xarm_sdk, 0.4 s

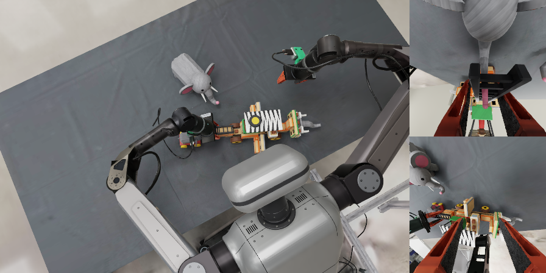R 366 -318 250, 12 22 -97, -40 -88 -25, 62. L 360 -35 101, -22 -45 -86, 91 -41 -2, 39. Camera 151 139 1281, 18 -10 -98, -49 -87 0
right.set_servo_cartesian([365.5, -317.9, 249.6, -165.8, -1.0, -24.9])
right.set_gripper_position(531)
left.set_servo_cartesian([359.6, -34.8, 100.6, -178.7, 30.2, 66.2])
left.set_gripper_position(332)

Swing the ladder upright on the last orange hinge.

right.set_gripper_position(534)
left.set_servo_cartesian([357.4, -30.5, 99.6, -177.8, 31.4, 66.4])
left.set_gripper_position(213)
